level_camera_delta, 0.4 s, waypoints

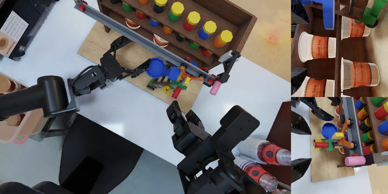R 151 523 9, 4 84 54, 84 26 -47, 49. L 46 646 227, 80 13 59, -59 0 81, 89. Camera 840, 9 99 9, 100 -9 0

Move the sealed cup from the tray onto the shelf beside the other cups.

R499499500500500500501 L480498487500500500499
